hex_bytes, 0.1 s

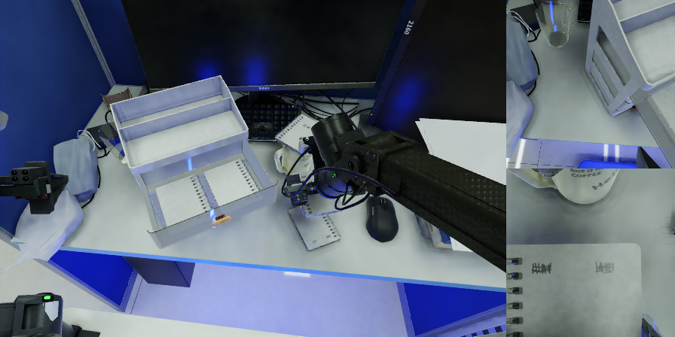R 138 509 345, -7 91 42, 98 -1 19, 81. L -308 321 232, 9 70 71, 100 -9 -4, 88. Camera 616, 0 78 62, 100 0 0

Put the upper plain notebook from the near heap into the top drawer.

8917B26DE8027FB7AB336800800800800800800002
